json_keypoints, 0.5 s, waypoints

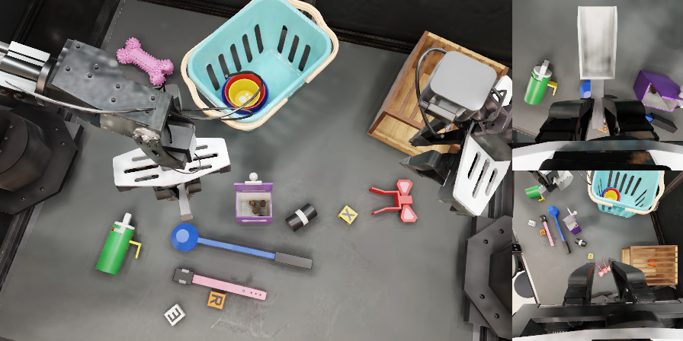R 85 -179 251, 14 48 -86, 97 -26 1, 33. L -15 118 132, -15 2 -99, 45 -89 -9, 15. Camera -115 -29 700, 28 8 -96, 24 -97 -1
{"right": {"points": [68.4, -237.1, 354.8, 59.1, -172.1, 250.9, 110.4, -185.9, 251.2]}, "left": {"points": [3.2, 115.7, 250.2, -7.2, 102.4, 130.1, -23.1, 133.8, 133.2]}}

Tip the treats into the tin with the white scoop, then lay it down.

{"right": {"points": [68.3, -237.0, 354.7, 58.8, -172.0, 250.7, 110.8, -186.0, 251.1]}, "left": {"points": [27.8, 215.0, 164.6, 35.9, 208.7, 44.6, 20.9, 222.0, 44.6]}}
